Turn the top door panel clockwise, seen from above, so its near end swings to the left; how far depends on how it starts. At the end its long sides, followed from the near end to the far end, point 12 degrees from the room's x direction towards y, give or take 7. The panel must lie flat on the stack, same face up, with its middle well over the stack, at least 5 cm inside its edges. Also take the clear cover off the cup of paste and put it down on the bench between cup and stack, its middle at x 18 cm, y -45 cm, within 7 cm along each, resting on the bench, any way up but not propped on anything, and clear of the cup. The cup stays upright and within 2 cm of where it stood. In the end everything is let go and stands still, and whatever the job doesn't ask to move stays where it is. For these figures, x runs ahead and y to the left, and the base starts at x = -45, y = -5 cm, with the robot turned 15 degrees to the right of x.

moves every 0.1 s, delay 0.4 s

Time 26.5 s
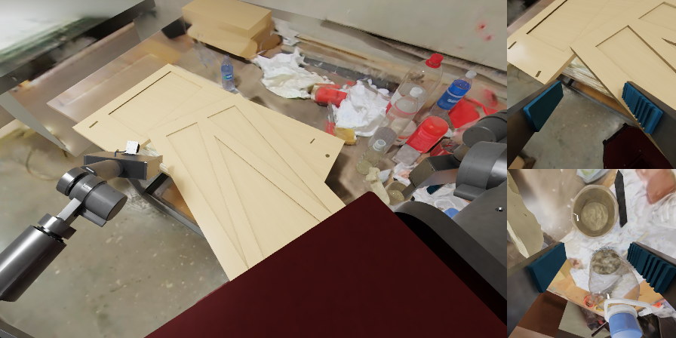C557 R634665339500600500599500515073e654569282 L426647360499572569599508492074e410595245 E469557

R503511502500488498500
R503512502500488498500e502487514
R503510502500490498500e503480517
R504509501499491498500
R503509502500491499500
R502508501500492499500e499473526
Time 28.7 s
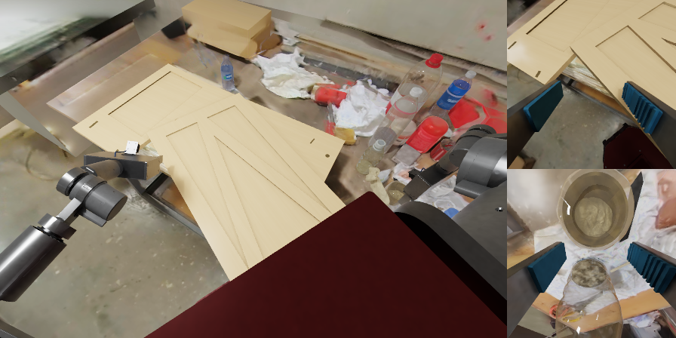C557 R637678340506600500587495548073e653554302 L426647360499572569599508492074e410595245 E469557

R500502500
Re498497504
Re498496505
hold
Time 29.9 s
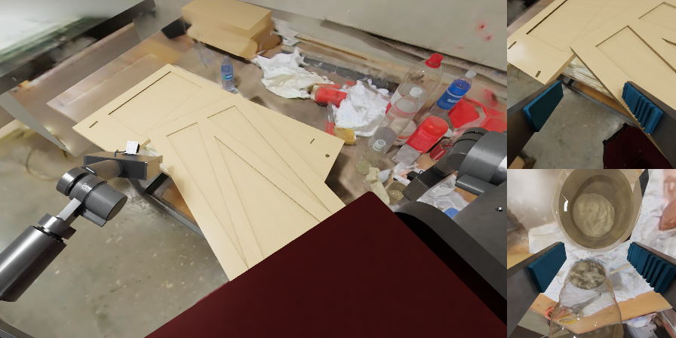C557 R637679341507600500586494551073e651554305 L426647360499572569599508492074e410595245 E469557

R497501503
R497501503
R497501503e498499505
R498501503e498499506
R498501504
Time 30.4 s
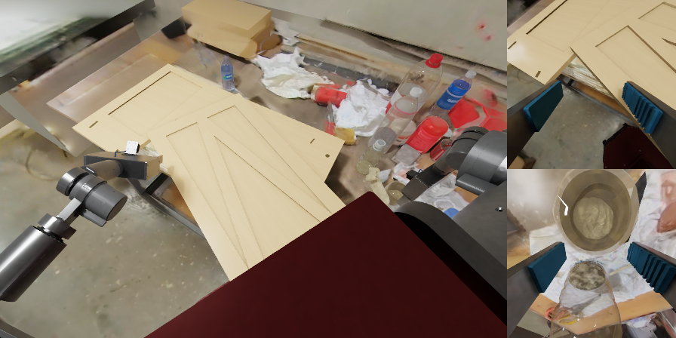C557 R636679342507600501586494551073e651554305 L426647360499572569599508492074e410595245 E469557

R498501502
hold
hold
hold
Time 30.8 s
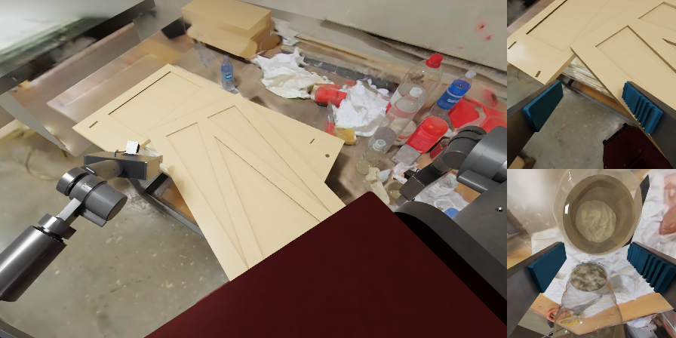C557 R635680343506600500586494551073e651555306 L426647360499572569599508492074e410595245 E469557

R500501500500500501492
R500501500500500501492
R500500500500500500494
R500500500500500500494
R500501500500500500494
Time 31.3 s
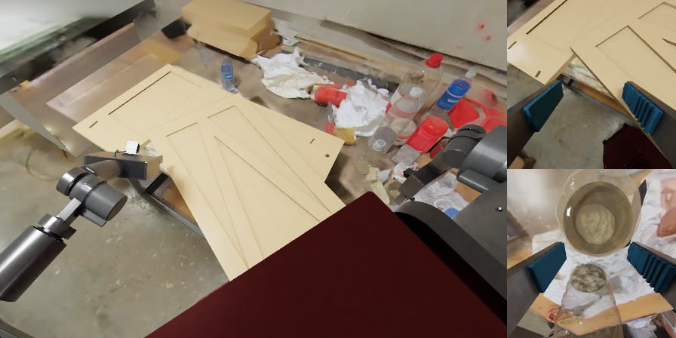C557 R635679343506600500586494551073e651555306 L426647360499572569599508492074e410595245 E469557

R500501500500500500504
hold
hold
hold
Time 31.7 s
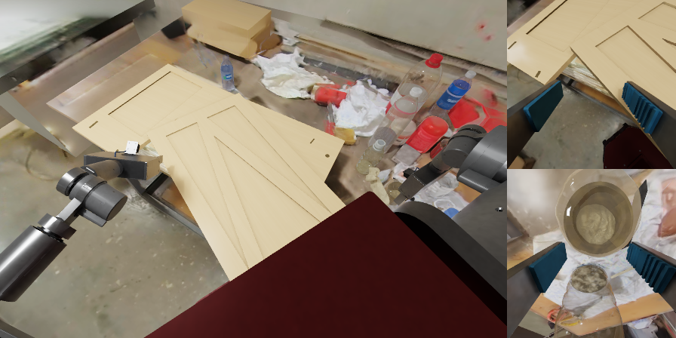C557 R635680343506600500586495550072e651554306 L426647360499572569599508492074e410595245 E469557

R501499500
R501497499
R501494498
R502492497
R502489498
R501487500
R500492500
R500492500
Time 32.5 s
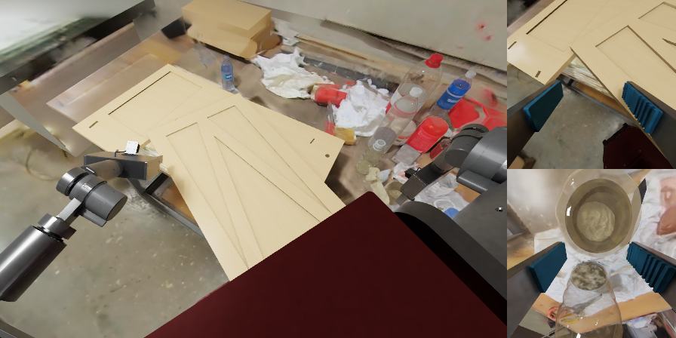C557 R635678342506600500586495551072e651553307 L426647360499572569599508492074e410595245 E469557

R501488500
R501487500
R501487500
R501486500
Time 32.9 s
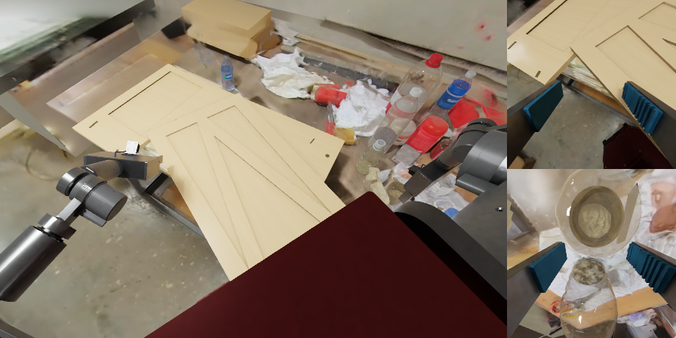C557 R635673342506600500586495551072e650545309 L426647360499572569599508492074e410595245 E469557

R501487500
R501488501500500500490
R500487500
R500487500500500500504
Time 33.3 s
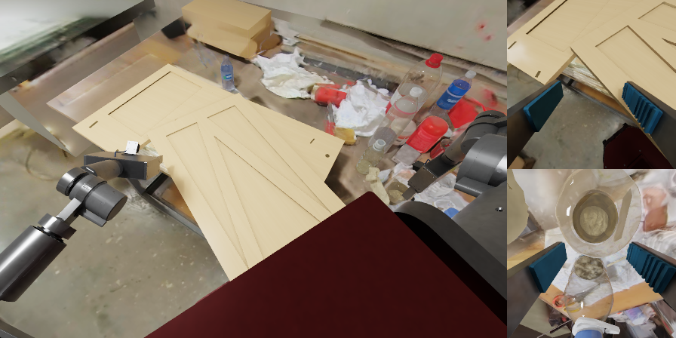C557 R635668342506600501586495551072e647537312 L426647360499572569599508492074e410595245 E469557

R501487501
R501491501500500500490
R500491500500501500504e488487508
R500488500e487484507
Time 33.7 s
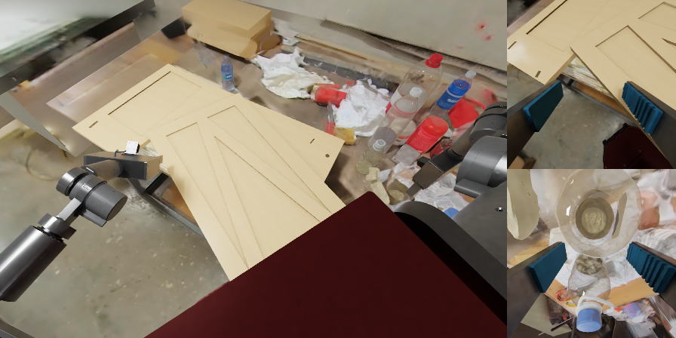C557 R635661342505600500586495551072e642527317 L426647360499572569599508492074e410595245 E469557

R501487501500500500490
R501487501
R500484500500500500504 L500498499
R500485500 L500501500
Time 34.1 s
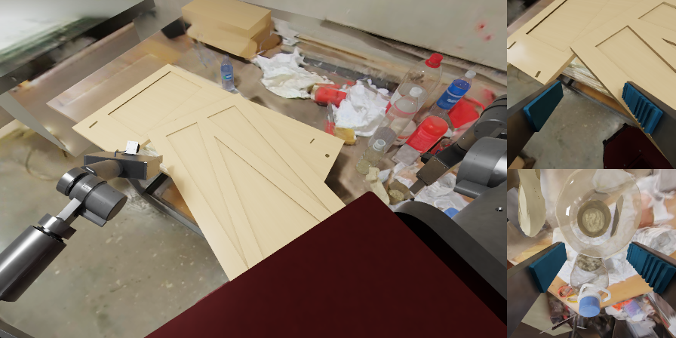C557 R635657342506600500586495550072e638520319 L426647360499572569599508492074e410594245 E469557

R500485501499499501490e505487499 L500502500e506483499
R500484500
R500484499499500501504
R500487499 L501504499
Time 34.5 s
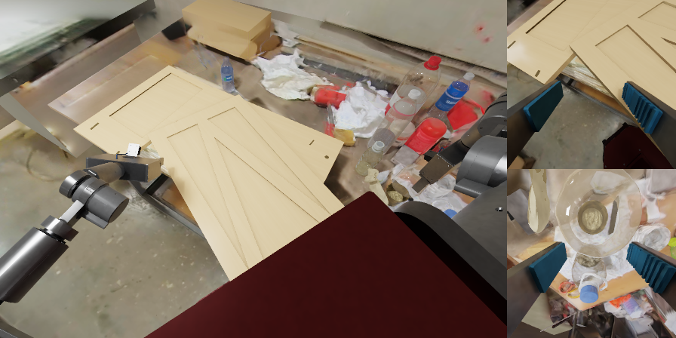C557 R630654339506600501586494550072e631517317 L421649356499573569599508493074e406594241 E469557

R500494499500500500490e494493499 L501506499e500506499
R501499500 L500510499e500510500
R500499500500500500504e495499499 L500509500e500509500
L500506500e498509500
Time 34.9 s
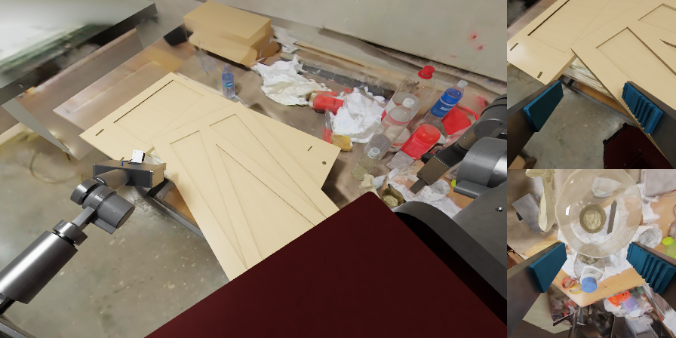C557 R626656338506600500586495551072e629520316 L417656354499573569599509493074e404596238 E469557

R500499501500500500490e496500498 L500503500e498509500
R501500500500500500504 Le497509500
Re494499499 Le496509500
R500500500500500500490e496501497 Le497510500
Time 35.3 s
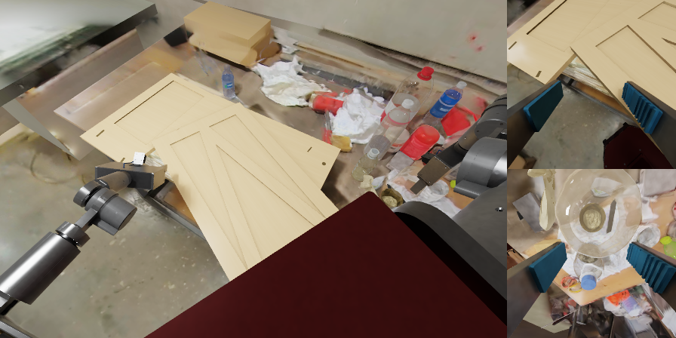C557 R627657338506600500586495551072e629520316 L417659354499573569599509493074e405597238 E469557

R499499501500500500504e494500499 Le497510500
Re494500499 Le496510500
R500500500500500500490e494500499 Le496510500
Re494500499 Le496510500
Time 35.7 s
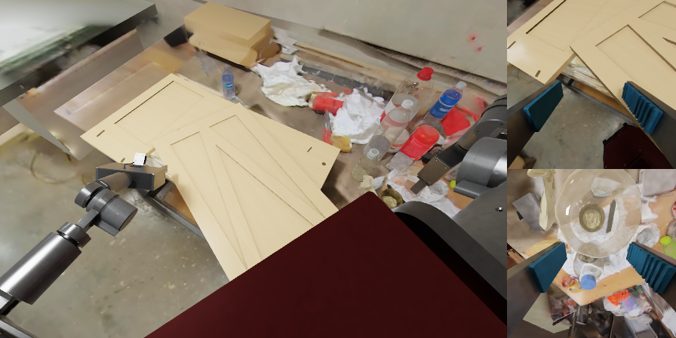C557 R627657338506600500586495551072e629521316 L417659354499573569599508493074e405597238 E469557

R500500500500500500504e494500499 Le496510500
R494500501500502500500
R488500501500504500500
R486500500500504500500
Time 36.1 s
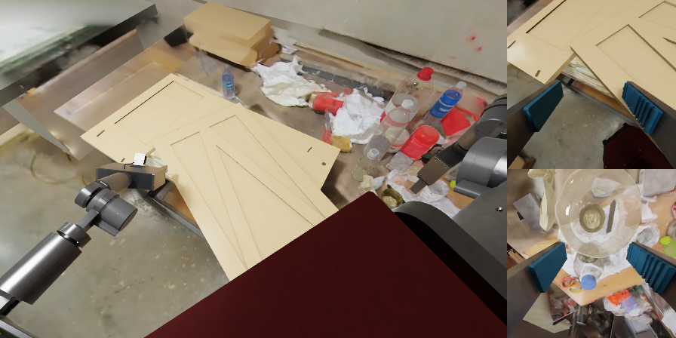C557 R627657338506600500586495551072e629521316 L417660354499573569599508493074e405597238 E469557

R487500500500504500500
R487500501500504500500e498501504
R486500501500504500500e498502504
R488500500499504500500
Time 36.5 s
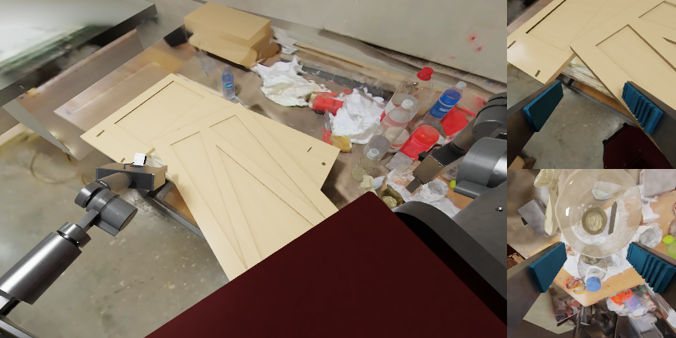C557 R624657339506600500588495548072e629521315 L417660354499573569599508493074e405597238 E469557

R488500500500504500500
R487500499500504500500
R487500501500504500500
R487500501500505500500
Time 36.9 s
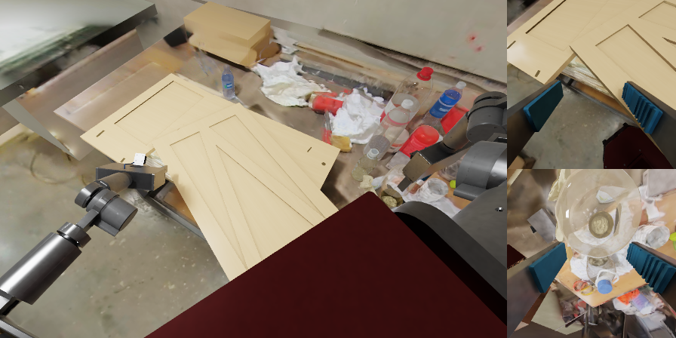C557 R617657339506600500591495541072e630523316 L417660354499573569599508493074e405597238 E469557

R487500500500504500500
R486500501500504500500
R488500499499504500500
R489500499499503500500
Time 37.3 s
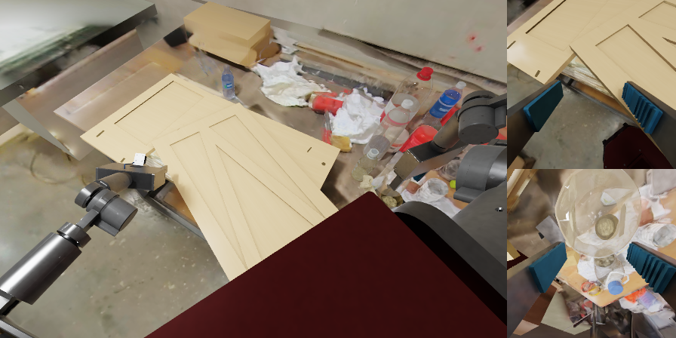C557 R612657339506600500594495535072e632526316 L417660354499573569599508493074e405597238 E469557

R488500500500504499500
R487500500500504499500
R487500500500504500500
R487500501500504500500
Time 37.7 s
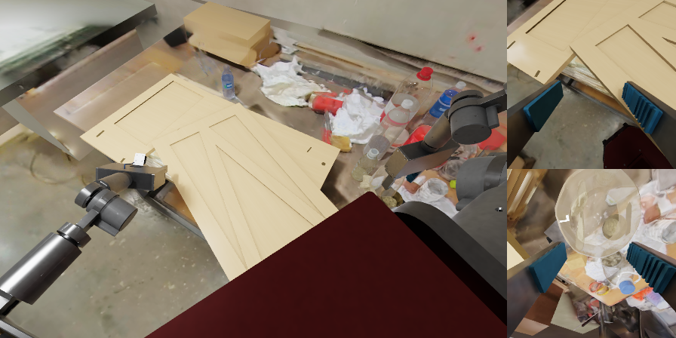C557 R606657339505600498596495528072e630526319 L417660354499573569599508493074e405597238 E469557

R487500501500504500500
R488500500500503500500
R488500500500503500500
R487500501500504500500
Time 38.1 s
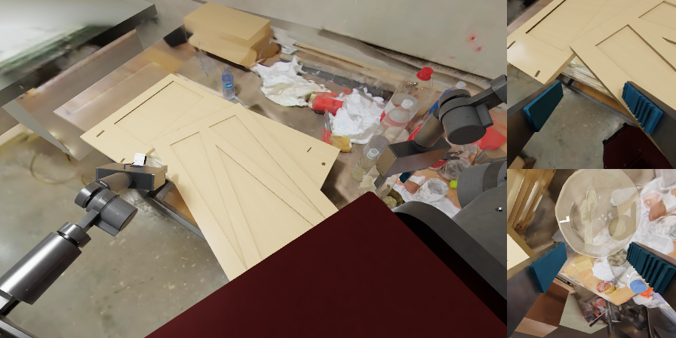C557 R600657339506600498598495521072e624525325 L417660354499573569599508493074e405597238 E469557

R486500501500504500500
R486500500500504500500
R487500501500504500500
R488500501500504499500
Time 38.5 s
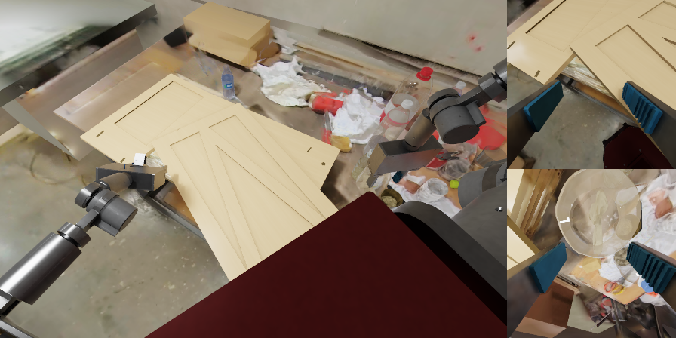C557 R595657340506600498599495515072e620524329 L417660354499573569599508493074e405597238 E469557

R489500500500503500500
R493500500500502500500
R494499501500502500500
R492499501500502500500
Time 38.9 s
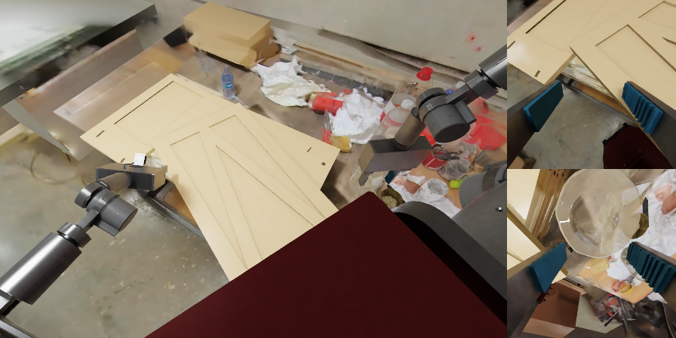C557 R589657340505600498600495508072e615524333 L417660354499573569599508493074e405597238 E469557

R492500500500503500500
R493500500
R494500501500502500500
R494500501
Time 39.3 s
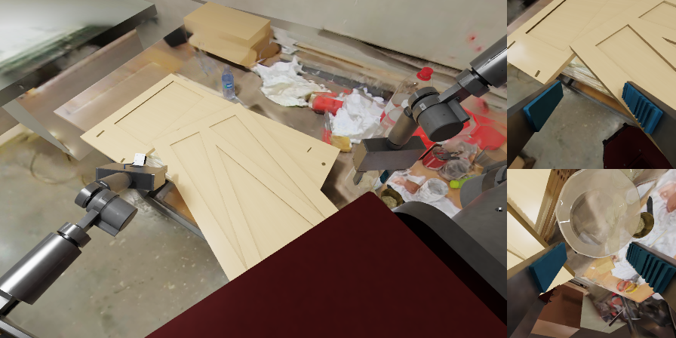C557 R585656340505600498600495504072e612524335 L417660354499573569599508493074e405597238 E469557

R495500500500501499500
R495500500500502499500
R496500500
R496499500500501500500
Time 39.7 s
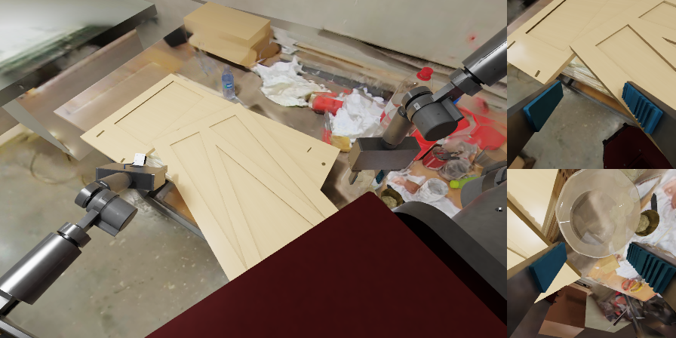C557 R582656340505600498600495501072e610524337 L417660354499573569599508493074e405597238 E469557

R496499501
R497500501500501500500
R497500500
R496500500500502500500
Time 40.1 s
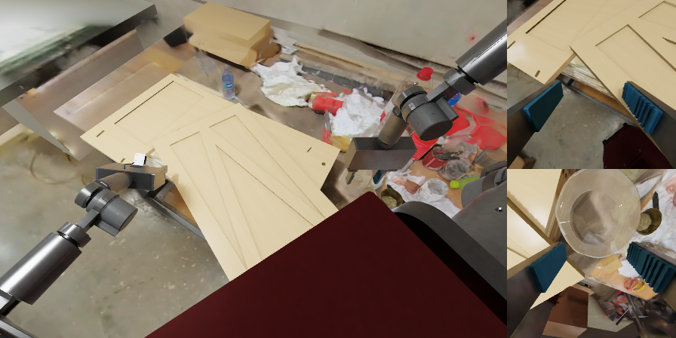C557 R580656340505600498600495498072e608524338 L417660354499573569599508493074e405597238 E469557

R496500500
R496500500
R497500500500501500500
R497499501
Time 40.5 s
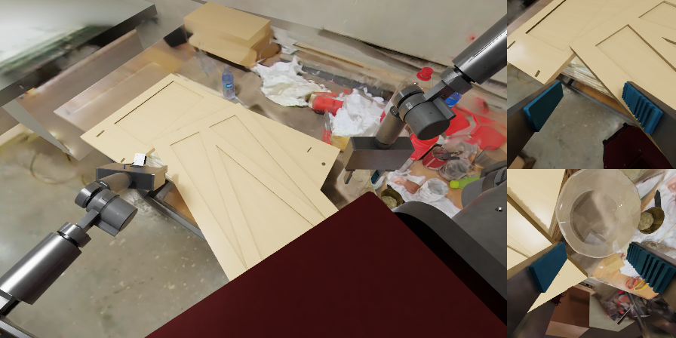C557 R578656340505600497600495497072e606524339 L417660354499573569599508493074e405597238 E469557

R497500501500501500500
hold
hold
hold
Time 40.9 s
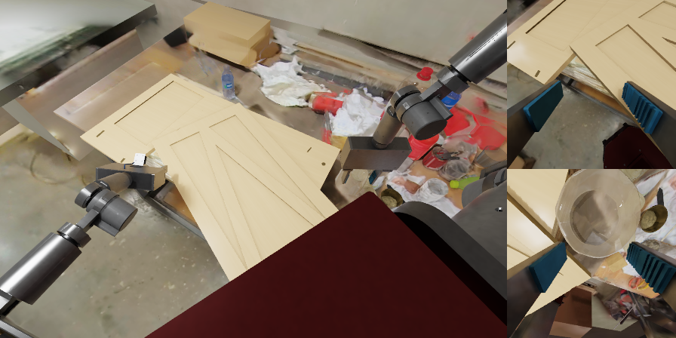C557 R576656340505600497600495495072e605524340 L417660354499573569599508493074e405597238 E469557

hold
R500505500
R499511501
R499514501
R499514500
R499513500
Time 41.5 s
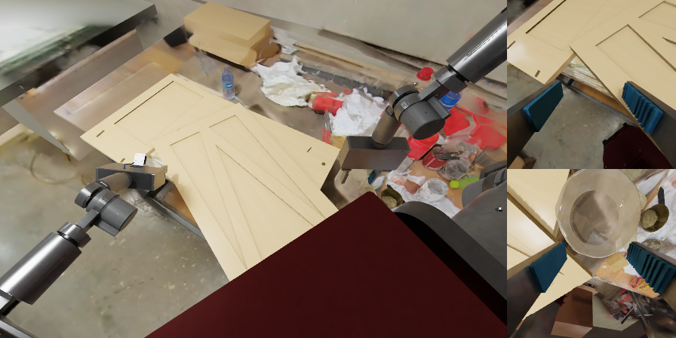C557 R576657340505600497600495494072e604525340 L417660354499573569599508493074e405597238 E469557

R498513501
R498514500
R499510500
R501510502
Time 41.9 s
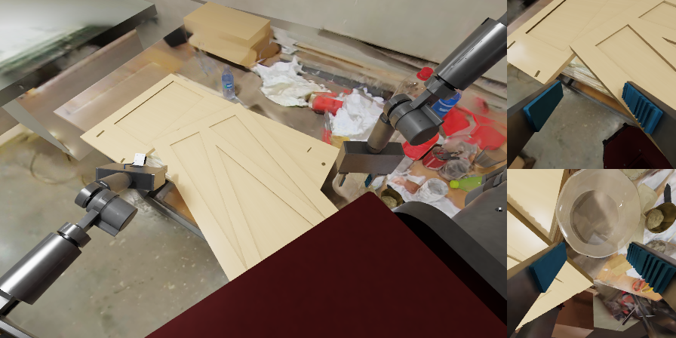C557 R576663341505600497600495493072e601529343 L417660354499573569599508493074e405597238 E469557

R501512504
R501513503
R501513503
R501513504
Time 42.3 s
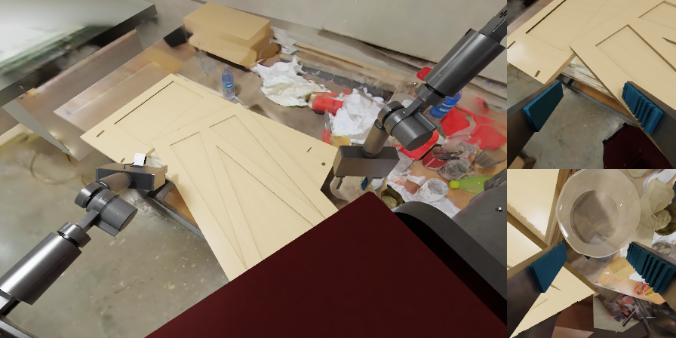C557 R575668342505600497600495493072e599533345 L417660354499573569599508493074e405597238 E469557

R501513504
R501513503
R500509502
R500509502
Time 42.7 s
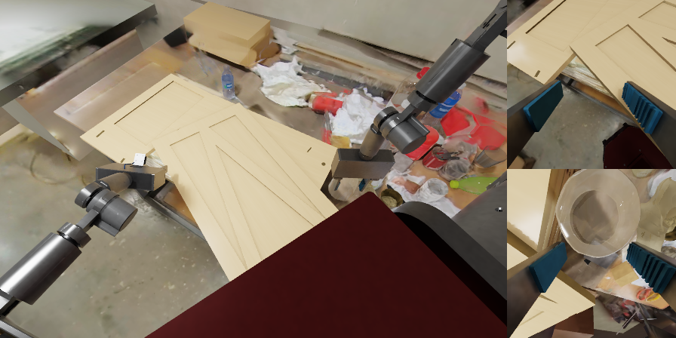C557 R575673343505600497600495493072e597537347 L417660354499573569599508493074e405597238 E469557

R501512503
R501512502
R500511502
R500508501
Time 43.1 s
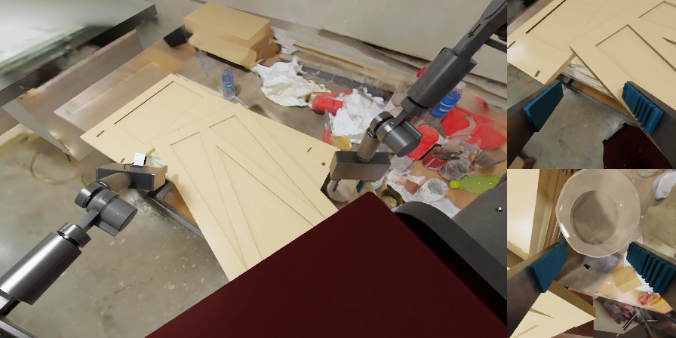C557 R576678345505600497600494493072e595541348 L417660354499573569599508493074e405597238 E469557

R501507500
R500508500
R500508500
R500507500
